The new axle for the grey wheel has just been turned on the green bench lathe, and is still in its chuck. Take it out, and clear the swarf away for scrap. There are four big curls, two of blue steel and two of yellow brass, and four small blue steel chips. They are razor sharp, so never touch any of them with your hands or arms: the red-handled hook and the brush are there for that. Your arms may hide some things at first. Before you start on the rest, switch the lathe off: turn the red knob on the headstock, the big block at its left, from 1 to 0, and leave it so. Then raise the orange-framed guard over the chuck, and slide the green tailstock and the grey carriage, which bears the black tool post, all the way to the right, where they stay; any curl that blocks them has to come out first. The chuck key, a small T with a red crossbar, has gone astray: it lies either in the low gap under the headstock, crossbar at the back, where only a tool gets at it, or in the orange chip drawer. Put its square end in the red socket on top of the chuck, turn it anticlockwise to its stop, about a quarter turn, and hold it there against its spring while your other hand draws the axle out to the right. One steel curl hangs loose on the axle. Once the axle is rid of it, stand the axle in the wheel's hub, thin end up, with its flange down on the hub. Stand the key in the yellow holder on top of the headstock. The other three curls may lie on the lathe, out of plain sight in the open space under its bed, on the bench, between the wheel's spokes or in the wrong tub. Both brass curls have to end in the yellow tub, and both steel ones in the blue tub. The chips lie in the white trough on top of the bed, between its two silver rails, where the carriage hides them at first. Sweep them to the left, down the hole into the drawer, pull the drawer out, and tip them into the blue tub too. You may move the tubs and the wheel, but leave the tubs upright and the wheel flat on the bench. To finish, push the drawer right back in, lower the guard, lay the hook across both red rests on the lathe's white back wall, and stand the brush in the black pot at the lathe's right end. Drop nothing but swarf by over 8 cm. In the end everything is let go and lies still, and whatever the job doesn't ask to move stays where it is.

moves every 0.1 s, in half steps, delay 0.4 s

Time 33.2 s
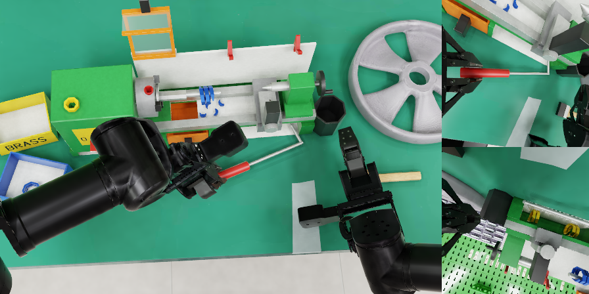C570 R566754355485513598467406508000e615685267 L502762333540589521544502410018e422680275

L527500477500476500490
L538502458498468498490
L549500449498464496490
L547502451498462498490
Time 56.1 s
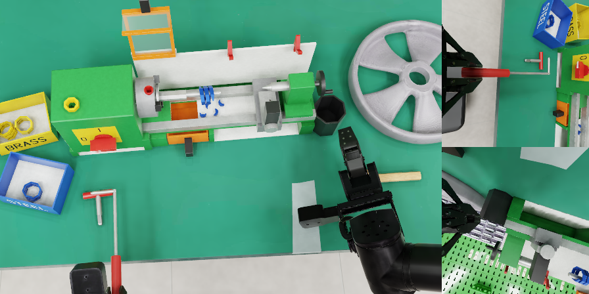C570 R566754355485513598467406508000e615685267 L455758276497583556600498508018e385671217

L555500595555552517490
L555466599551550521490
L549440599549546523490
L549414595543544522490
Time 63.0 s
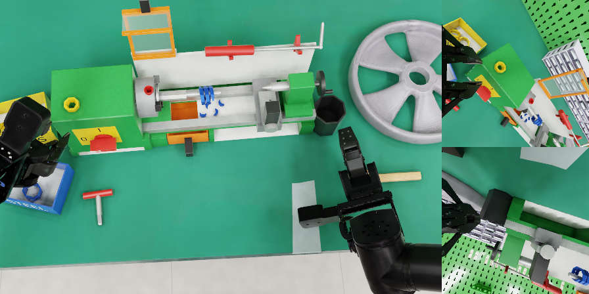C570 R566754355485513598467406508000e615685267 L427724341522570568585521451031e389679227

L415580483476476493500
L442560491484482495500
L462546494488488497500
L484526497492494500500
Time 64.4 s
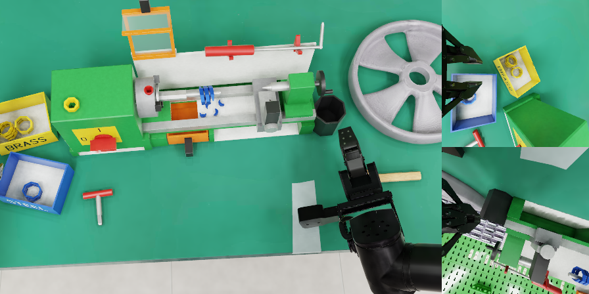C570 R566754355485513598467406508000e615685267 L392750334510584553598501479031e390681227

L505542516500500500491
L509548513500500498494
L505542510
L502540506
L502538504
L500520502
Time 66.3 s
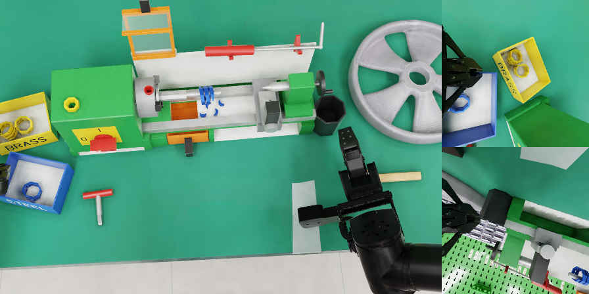C570 R566754355485513598467406508000e615685267 L394763336511585552598501479003e394687230

L582484467
L603488478
L609490488
L616486504
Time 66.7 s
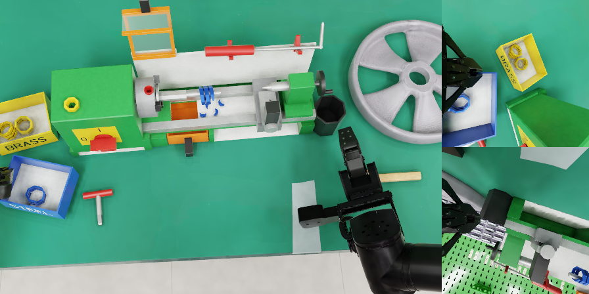C570 R566754355485513598467406508000e615685267 L399757332510585552598501479003e393686226

L617486517
L623484523504500498498
L625486521
L625486521504500496498
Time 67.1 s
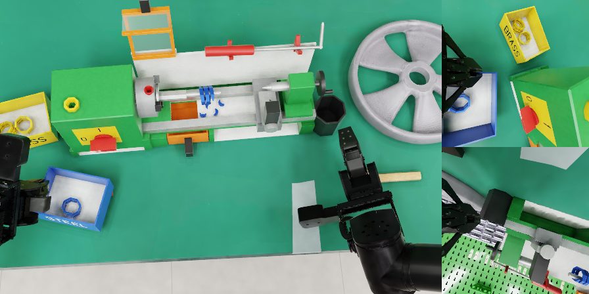C570 R566754355485513598467406508000e615685267 L419756326509586551598502479003e397693224

L621486519504500496498e560534537
L623486517504500496498e554524539
L617490519
L623492519
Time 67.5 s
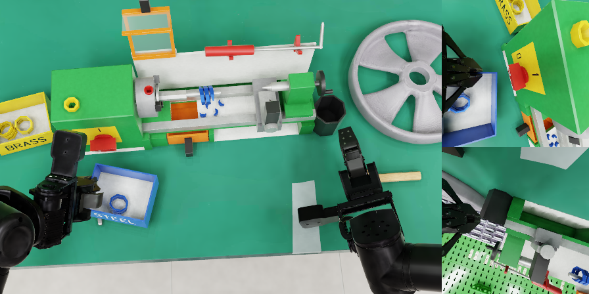C570 R566754355485513598467406508000e615685267 L442756328508586551598503481003e410705230

L623494519502500496498
L623496521e562508542
L623496521502498496498e554500545
L619498523
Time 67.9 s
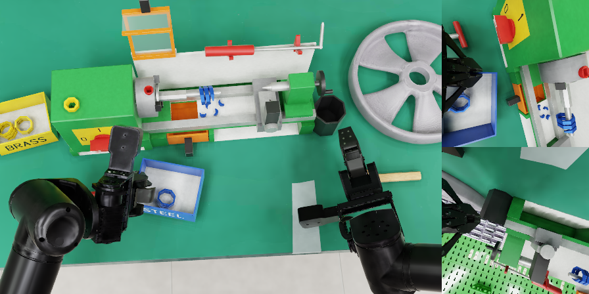C570 R566754355485513598467406508000e615685267 L466756331507585552598503482003e424712237

L621498521500500498498
L605496520500498498498
L591494519e542488536
L555510513e508486529
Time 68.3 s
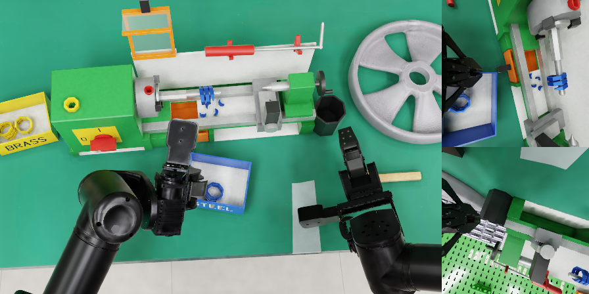C570 R566754355485513598467406508000e615685267 L489757334507585553599502484003e437715245

L530524510
L508516504
L506498502
L504490506
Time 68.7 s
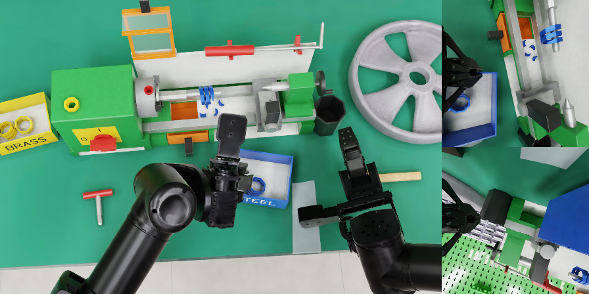C570 R566754355485513598467406508000e615685267 L509759337507585552599501485003e449714251

L504490506
L504490506
L504490506
L504492504
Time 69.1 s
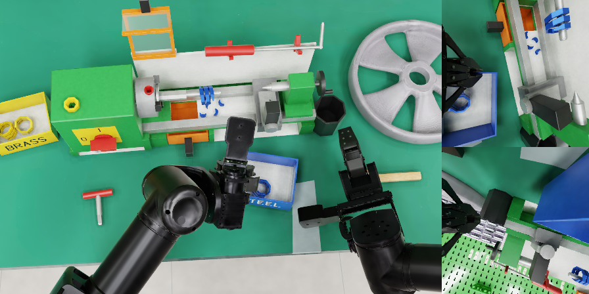C570 R566754355485513598467406508000e615685267 L510762337506585552599502484003e450713253

L502494502
hold
hold
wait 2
L500508502
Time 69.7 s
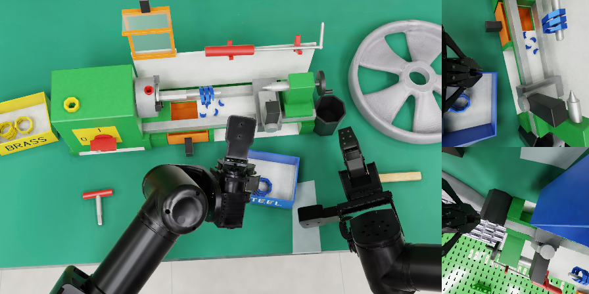C570 R566754355485513598467406508000e615685267 L511761338507585553599502484003e450713253

L500516500
L500514498
L500510496e488496503
L498506496e488496503
L496504498
hold
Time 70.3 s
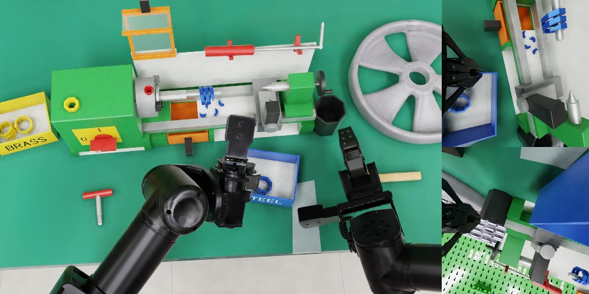C570 R566754355485513598467406508000e615685267 L511762338507584553599501485003e449713253

hold
hold
hold
hold
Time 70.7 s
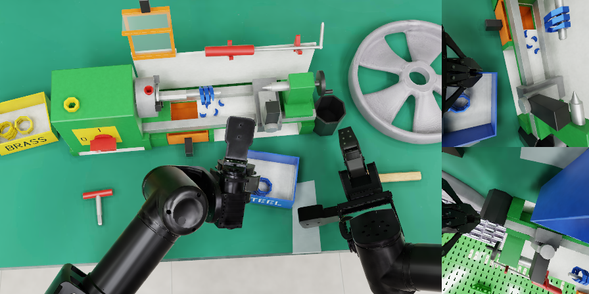C570 R566754355485513598467406508000e615685267 L511763338507585553599501485003e448713253

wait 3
R500500500500500500540 L498500500500498500520
R500500500500500500540 L500500500500498500520
R500500500500500500531 L500502500500500500515
R500500500500500500512 L498506498
L496506498
L498504498
L498504498
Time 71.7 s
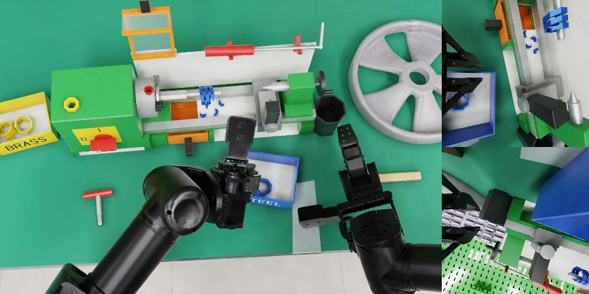C570 R566754355485513598467406508031e615685267 L511762338507584553599501485019e448713253

hold
L498472496
L498440492
L492418496496500494500
L486416493493502490500e475482525
R509472490 L448428495486496491500e453474525
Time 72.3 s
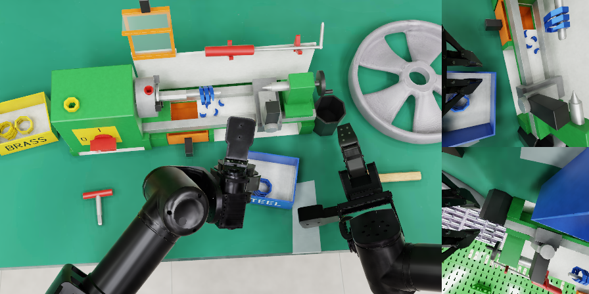C570 R566754355485513598467406508037e615685267 L511762338507585553599502485021e448713253

R517446479 L412446489478492497500
R519446483495498512500 L383472485478486503500
R515460487489496525500 L367490483479480509500e371438513
R511470491480498543500 L361508478481480513500e364430502
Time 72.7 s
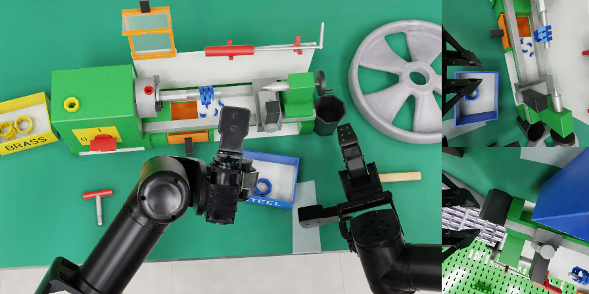C570 R566754355485513598467406508037e616684267 L508748334511588547599496484021e444711255

R506472492473500559500 L359518476483482517500
R498468494468502570500 L367528471483482511500
R492466492466504576500 L369530473485482509500
R483470489464506578500 L373534471488484503500e422450462
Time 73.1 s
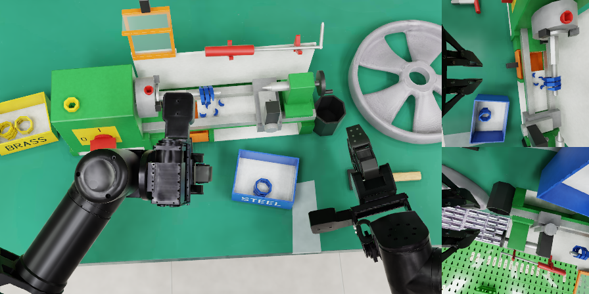C570 R568746350480518596481403514037e625676262 L485744329506595531600495496021e427703257

R481478487462508578500 L379534471490486497500e422440464
R473482488460510578500 L399524476492492500500
R467486486458512576500 L431518482494496498500
R457488486458514576500 L468510490
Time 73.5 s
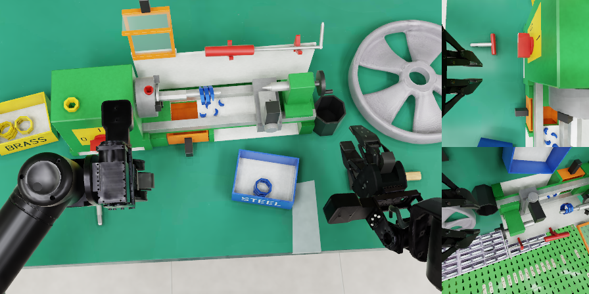C570 R565742347468529590532414540037e634669254 L458750323496598520600502509021e410695251

R453492485456514576500e495528490 L488502499
R443494485456514574500e490536493 Le494486504
R441494485454516574500 Le492482506
R433494484454518574500 L498496502
